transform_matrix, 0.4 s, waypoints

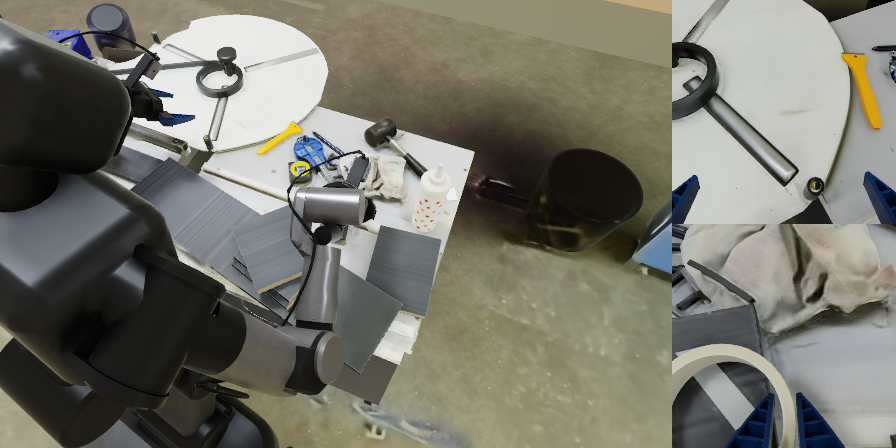R 486 -183 50, 59 13 -80, 20 -98 -1, 14. L 436 314 153, 78 -22 -58, -25 -97 2, 101. Camera -38 -477 926, 44 30 -85, 56 -83 0
right matrix: 0.782 0.203 0.589 0.486 0.156 -0.979 0.131 -0.183 0.603 -0.010 -0.798 0.050; gripper: 0.014
left matrix: 0.570 -0.250 0.783 0.436 -0.127 -0.968 -0.217 0.314 0.812 0.024 -0.583 0.153; gripper: 0.101

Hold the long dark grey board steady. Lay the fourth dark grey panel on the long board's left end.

right matrix: 0.776 0.211 0.594 0.469 0.165 -0.977 0.132 -0.186 0.608 -0.004 -0.794 0.094; gripper: 0.030
